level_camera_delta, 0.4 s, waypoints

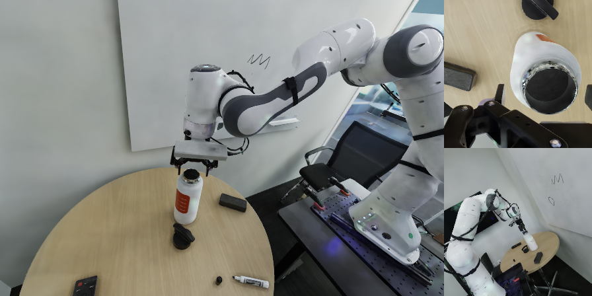R -10 427 453, 3 100 1, -99 3 -11, 87. Camera 655, 12 55 83, 98 -21 0

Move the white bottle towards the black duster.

R494503499499499503500
